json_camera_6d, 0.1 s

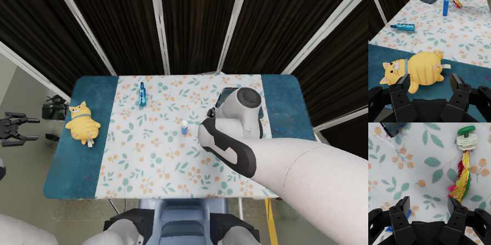R 140 21 768, -11 27 96, 54 82 -17, 62. L -619 28 699, 76 3 65, 25 91 -34, 65. Camera 854, 0 -36 -93
{"right": {"position": [0.140, 0.021, 0.768], "rotation": [0.834, -0.497, 0.239, 0.541, 0.823, -0.175], "gripper": 0.062}, "left": {"position": [-0.619, 0.028, 0.699], "rotation": [0.599, -0.419, -0.683, 0.248, 0.907, -0.339], "gripper": 0.065}}

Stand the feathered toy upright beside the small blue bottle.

{"right": {"position": [0.156, 0.029, 0.771], "rotation": [0.821, -0.559, 0.117, 0.571, 0.799, -0.189], "gripper": 0.062}, "left": {"position": [-0.619, 0.028, 0.700], "rotation": [0.599, -0.419, -0.683, 0.248, 0.907, -0.340], "gripper": 0.065}}
